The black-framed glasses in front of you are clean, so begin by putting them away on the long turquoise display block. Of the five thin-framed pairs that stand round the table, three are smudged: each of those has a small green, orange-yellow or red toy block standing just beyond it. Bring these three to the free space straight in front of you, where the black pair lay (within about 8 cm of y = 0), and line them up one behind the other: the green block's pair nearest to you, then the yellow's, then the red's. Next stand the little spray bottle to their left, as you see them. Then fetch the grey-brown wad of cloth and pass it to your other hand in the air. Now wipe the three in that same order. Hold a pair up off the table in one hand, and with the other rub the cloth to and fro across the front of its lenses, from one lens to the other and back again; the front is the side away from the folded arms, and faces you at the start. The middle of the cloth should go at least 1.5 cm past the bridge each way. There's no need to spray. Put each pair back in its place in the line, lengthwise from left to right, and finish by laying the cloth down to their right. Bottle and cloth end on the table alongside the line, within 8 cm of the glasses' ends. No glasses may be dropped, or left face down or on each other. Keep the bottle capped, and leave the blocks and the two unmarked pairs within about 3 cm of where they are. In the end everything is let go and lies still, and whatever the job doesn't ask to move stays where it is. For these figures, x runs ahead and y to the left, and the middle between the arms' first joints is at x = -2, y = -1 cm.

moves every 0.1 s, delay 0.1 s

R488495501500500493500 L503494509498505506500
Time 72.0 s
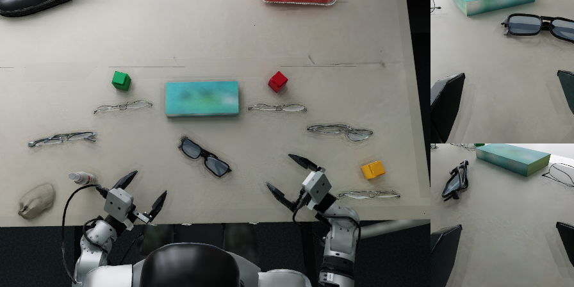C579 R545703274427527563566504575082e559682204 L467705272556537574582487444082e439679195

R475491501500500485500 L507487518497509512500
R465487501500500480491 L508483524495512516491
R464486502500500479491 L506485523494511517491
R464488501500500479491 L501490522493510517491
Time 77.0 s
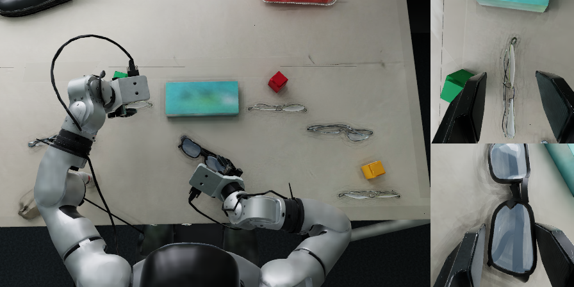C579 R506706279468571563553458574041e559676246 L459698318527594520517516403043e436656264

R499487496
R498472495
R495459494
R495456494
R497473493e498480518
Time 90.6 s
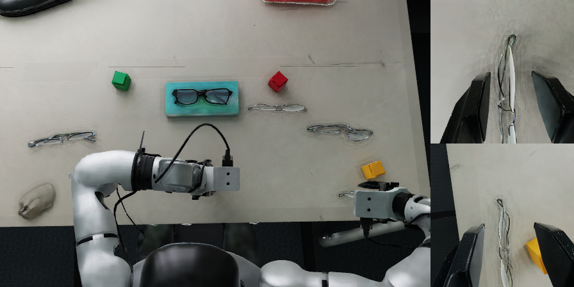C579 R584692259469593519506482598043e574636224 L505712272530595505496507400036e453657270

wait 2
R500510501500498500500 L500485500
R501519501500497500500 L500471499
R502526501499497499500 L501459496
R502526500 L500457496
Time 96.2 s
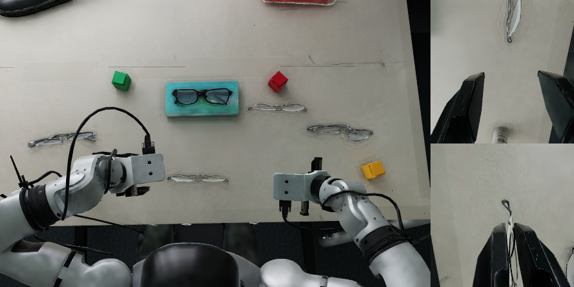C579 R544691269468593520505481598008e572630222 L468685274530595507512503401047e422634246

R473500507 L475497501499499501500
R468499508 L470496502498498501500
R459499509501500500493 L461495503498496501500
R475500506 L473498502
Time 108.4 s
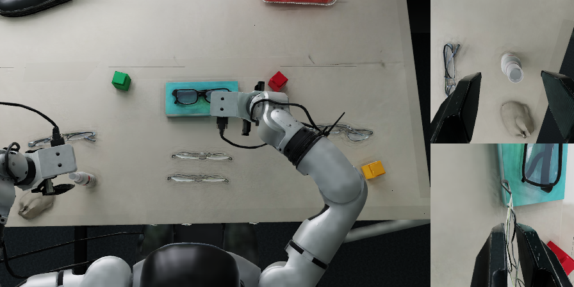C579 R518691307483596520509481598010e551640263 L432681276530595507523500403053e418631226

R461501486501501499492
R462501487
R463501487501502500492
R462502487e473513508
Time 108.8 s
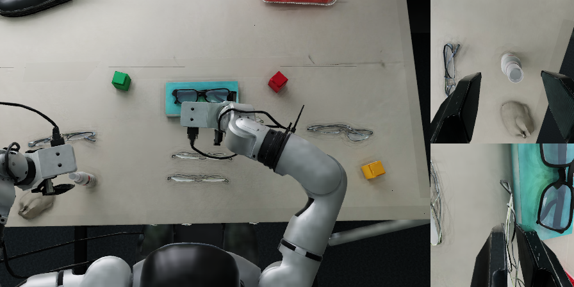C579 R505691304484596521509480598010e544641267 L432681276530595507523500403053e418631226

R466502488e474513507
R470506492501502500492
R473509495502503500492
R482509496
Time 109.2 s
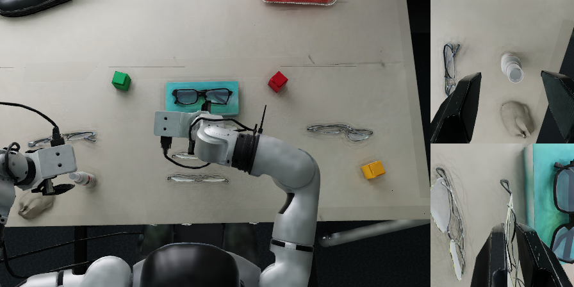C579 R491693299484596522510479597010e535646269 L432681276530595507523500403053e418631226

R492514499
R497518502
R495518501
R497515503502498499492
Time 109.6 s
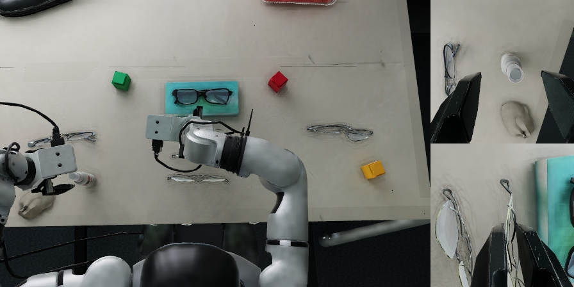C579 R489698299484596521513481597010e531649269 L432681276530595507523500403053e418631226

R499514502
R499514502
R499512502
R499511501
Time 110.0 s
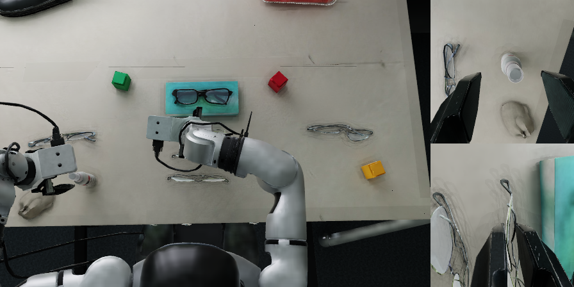C579 R489702300484596522513480597010e530652269 L432681276530595507523500403053e418631226

R499510500
R499511500
R498510500
R498507500502498499528
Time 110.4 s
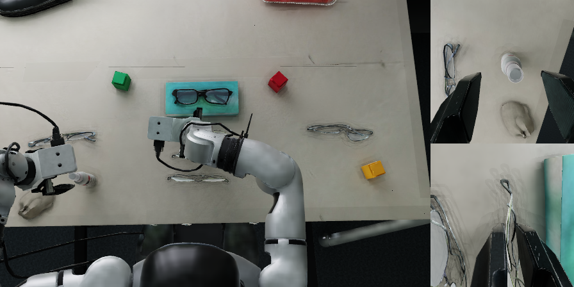C579 R489705300484596522513480597010e530653269 L432681276530595507523500403053e418631226

R499505500502498499528
R499504499501498499519
R499503498
R499503498
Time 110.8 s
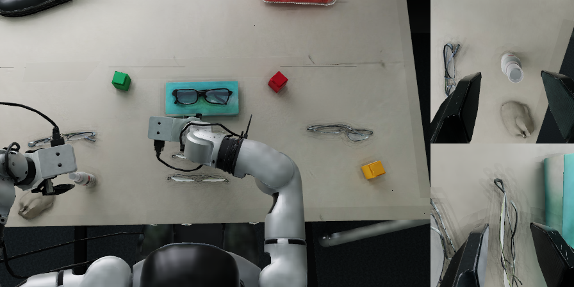C579 R489705301485596523513479597036e530654269 L432681276530595507523500403053e418631226

R499503498
R499502498
R499501499
hold
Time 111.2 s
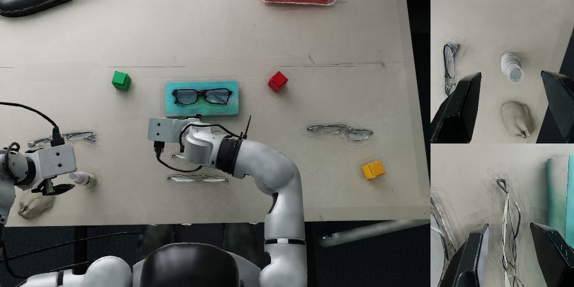C579 R489706300485596523512479597036e530654269 L432681276530595507523500403053e418631226

hold
hold
R500486498 L501509497
R500471496 L501518494
R499460493 L502525494
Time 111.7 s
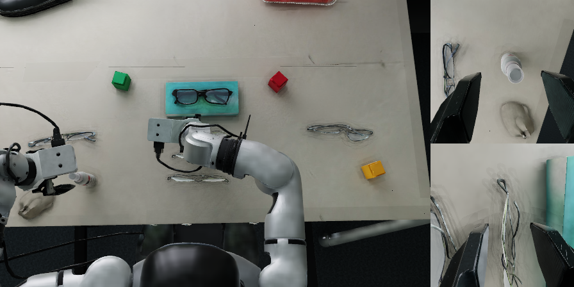C579 R488702300485596524510478597036e530652269 L432684275529595506522499403053e418632227

R500458493 L501526497
R500473494 L501527499
R501488496 L501527499
R500497498 L499525499
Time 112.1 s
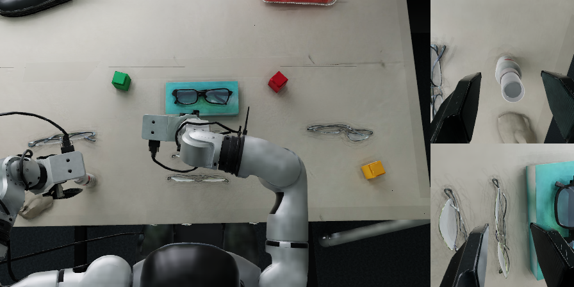C579 R488692298486596523510478597036e531646270 L432694274530595506522499402053e418633228

R500497500 L498524499
R501497500 L498519499
R500497500 L499515499
R500498501 L499508499500499500463
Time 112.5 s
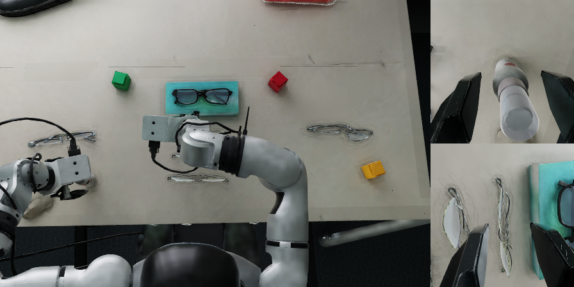C579 R488692298485596523510479597036e531646270 L432700274530595506522499403053e417634231

Re501493500 L499504499499500500463
Re501494500 L499501499499500500478
L499501499499500500489
R502502500 L499501499500499500489
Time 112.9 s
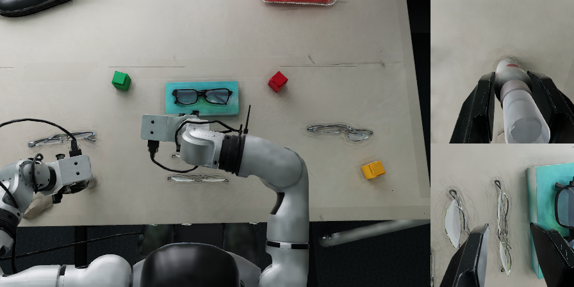C579 R488691298484596523511479597036e531644270 L432701274530595506522499402028e417635231

L499501499500499500489
hold
hold
L499490499
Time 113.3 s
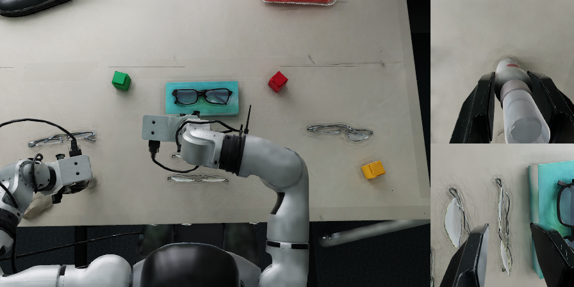C579 R488692298485596522511479597036e531644270 L432701274530595506522499402028e417634231

L499481499
L501476500
L503483502
L503485502
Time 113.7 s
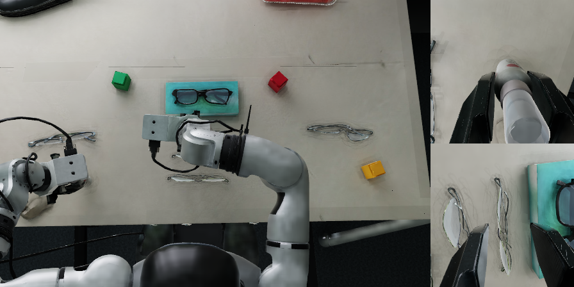C579 R488692298485596523511479597036e531644270 L431697274529596506523499403028e418633229

L502485502
L502484502
L502487502
Re500494500 L502488502
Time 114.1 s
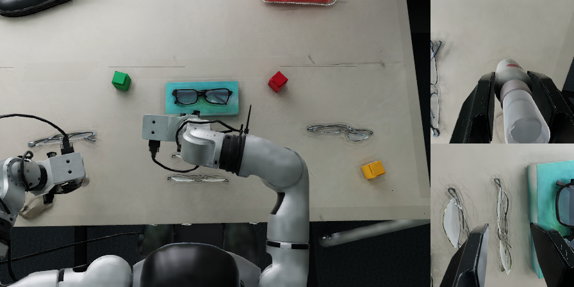C579 R488691298485596523511479597036e531644270 L431693274529596505523498403028e418632228

Re500493500 L502488502
L502488502
R500502499 L502489502
L502492502
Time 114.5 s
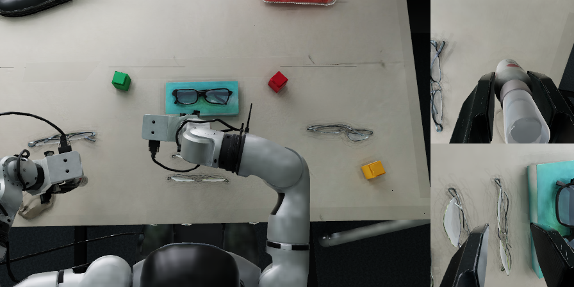C579 R488691298485596523511479597036e531643269 L431690274529595505523498403028e418632227

L502494502
L502496502
L502496502
L501496502
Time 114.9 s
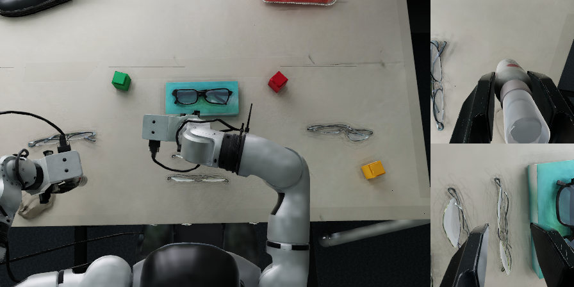C579 R488692298485596523511479597036e531643269 L431689274529596505523498403028e418632227

L501496502
L501497501
L501498501
hold
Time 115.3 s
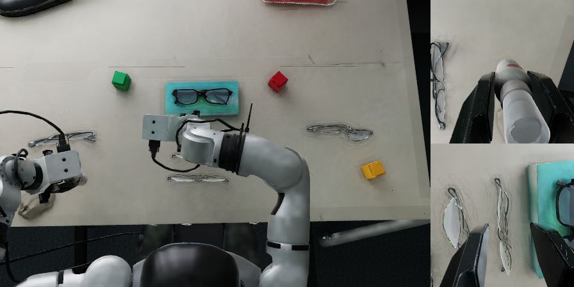C579 R488692298485596523511479597036e531643269 L432688274530595506523499403028e418632226

hold
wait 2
R507497496501502506506 L512500510500498500490
R514495493501503512506 L523501520500495500490
R515492489501502515500 L528501524500493500490
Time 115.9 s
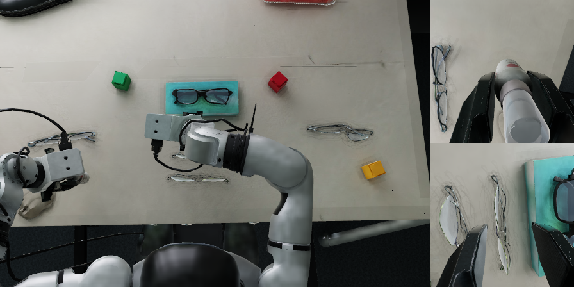C579 R493691298481595524516478596041e536644268 L436688277530595506524499403028e418632230

R511490487502500516506 L527501524499491501490
R510489487502500517506 L528501525499491501490
R510489487502501516500 L527501524500491501490
R509488488503501517506 L526501524500491501490
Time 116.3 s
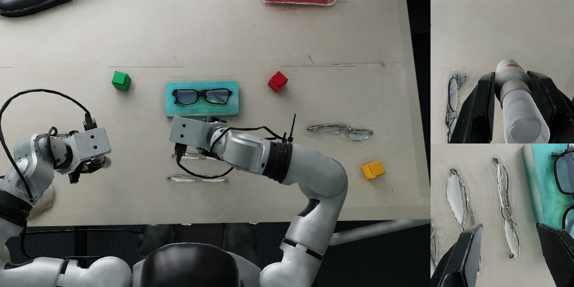C579 R500690295468591527523480595047e550647264 L446689284530595508531498405028e419635239

R510488487503500518506 L526501526500491501490
R510488489503500517500 L525500526500491501490
R512486487503500519506 L524503526501490501490
R516485487504502522506 L525505527501490501490
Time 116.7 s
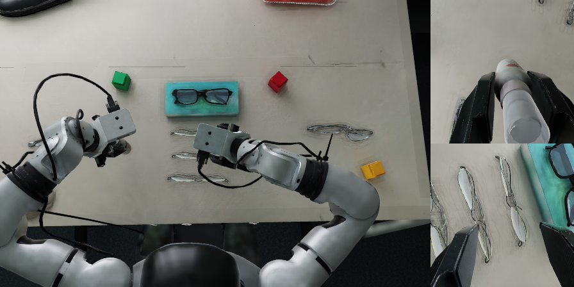C579 R508688290450581531531484594055e564649253 L457690293528595510541498409028e424638251

R509487491504501516500 L516503519501493501490
R506484491505499517506 L508508513501495501490
R512484489505500519506 L504515510502497501490
R523485487505503522508 L505521507
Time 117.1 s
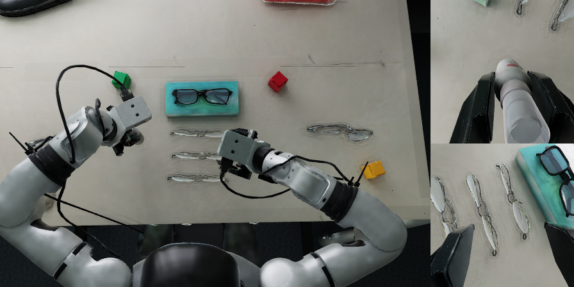C579 R516686286437569536540489591063e572647240 L462694298527596511547497412028e428641257

R518480486507501525506 L502521505
R508483492506500517500 L501512504e501512502
R509484493505500515506 L502507504e501510501
R512490490502501514506 L500503506503500501490
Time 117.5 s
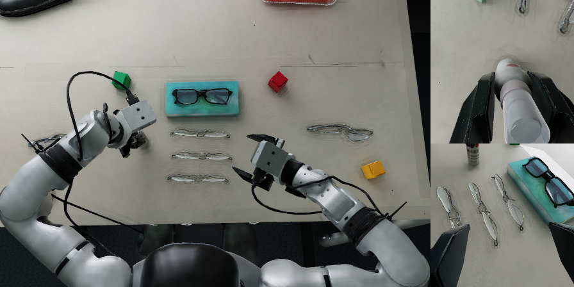C579 R522681282424550542544491589071e575642229 L463701298527596511547497412028e428645258

R517493490501502514500 L500503505
R509494494501501511500 L500502504
R508496494500502509506 L501501504
R509498493499502508506 L500501503
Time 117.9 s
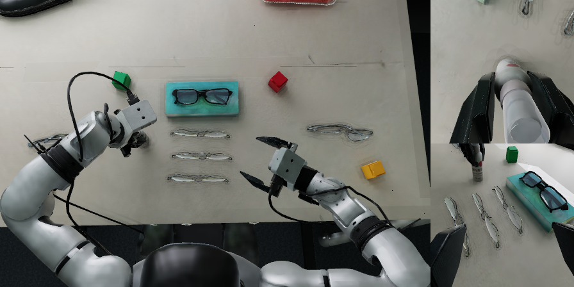C579 R527679280419538545547494588077e575640226 L463701298528595512548497412028e428646258

R510499493499502507500 L500501502
R509498495499502507500 L500501502
R509499494499502506500 L500501502
R509500494499502506500
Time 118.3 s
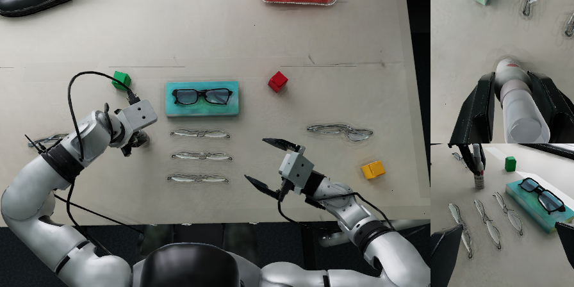C579 R530678278417531547549497587080e575640226 L463701299528595513547498412028e428646259

R509500494499502506500
R507501496498502504500
R504502497498501503500 L499500500500500500525
R502503497497501501500 L499500500500500500525
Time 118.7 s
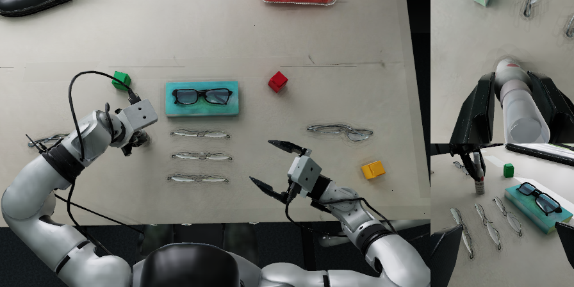C579 R532678277416527548549498587080e575640225 L463702299527595513547499412032e429647259

R501503497497501501500 L499500499500500500517
R501504497497501501500
R501504497497501500500
R501503498
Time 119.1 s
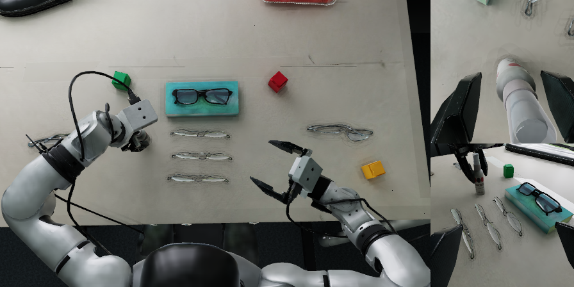C579 R532678277416526548550500587080e575640225 L463702299527595513547499412052e429647259

R500502498
R501502499
hold
hold
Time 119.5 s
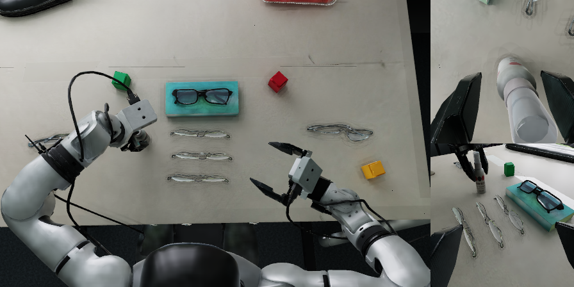C579 R532679277417527548550501587080e575640225 L463702299527595513547499412052e428645258

hold
L501481500
L500462500
L499451499
L498452496
L486471489498499500500
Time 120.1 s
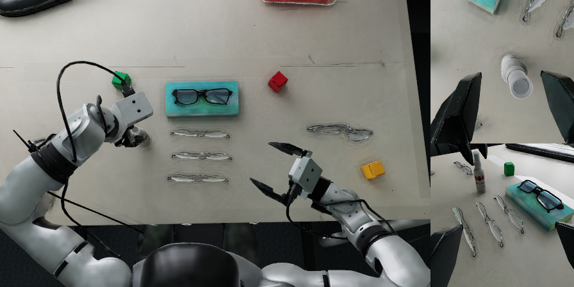C579 R532679277417527548550501587080e575640225 L463688300527595515547500412052e428640257

L472490482498498501500
L474501484
L477505484499500501507
L474508483499499501507
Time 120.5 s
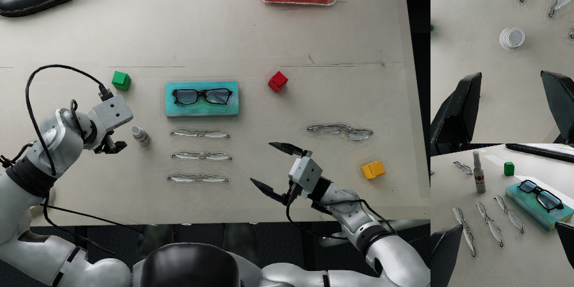C579 R532679277417527548550501587080e575640225 L453684294526596513549499413055e423636249

L467509480
L480506487
L481506488500500501505
L476508485500499501505
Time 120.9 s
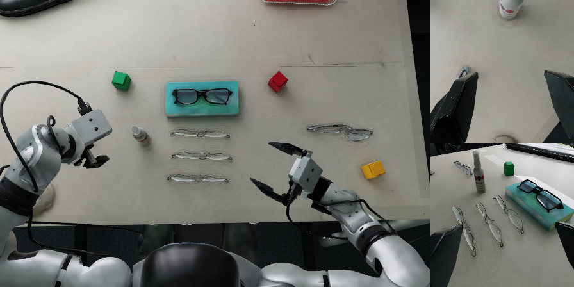C579 R532679277417527548550501586080e575640225 L444686289525596514552499414060e419635241

L466510480
L479507487
L480507487500500500500
L473508485
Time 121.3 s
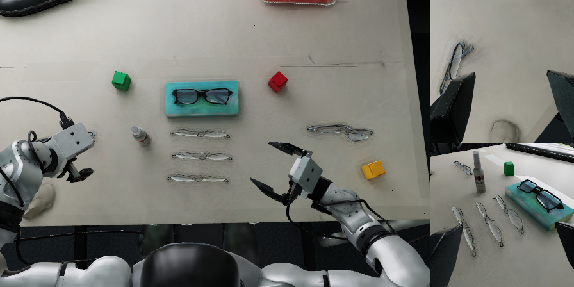C579 R532679277417527548550501586080e575640225 L435688283525596514553499415063e418633233

L465510480499497501500
L477507488
L476507487499498501508
L471509483499498501508
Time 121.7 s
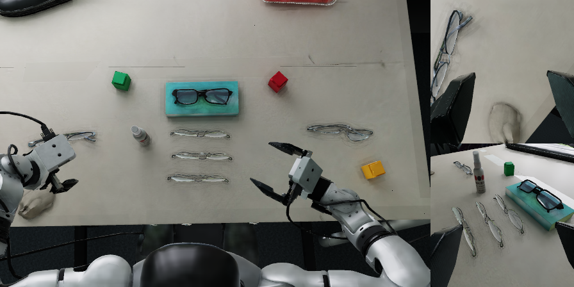C579 R532679277417527548550501586080e575640225 L426691278524596515555499416067e418632227

L463511478499497501500
L475507485
L474507485499498501500
L470509481498497501500
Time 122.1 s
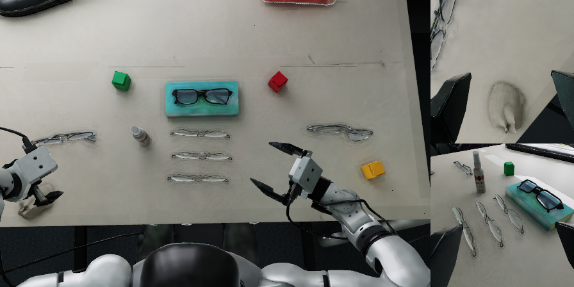C579 R532679277417527548550501586080e575640225 L416693273524596516556500417071e418631225

L464510478498496502500
L473507483499497501500
L477506485499497501508
L480506486499497500508
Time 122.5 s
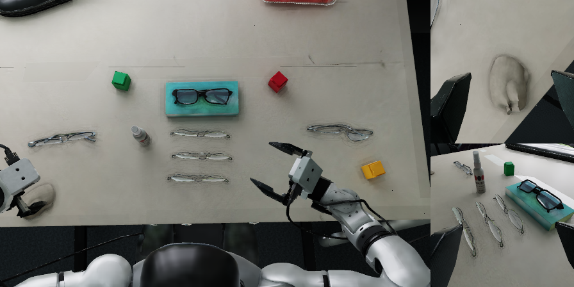C579 R532679277417527548550501586080e575640225 L407695268522596515558500418073e418631225

L481506487498497500500
L484505489498497500500
L486504490498497500500
L487504490
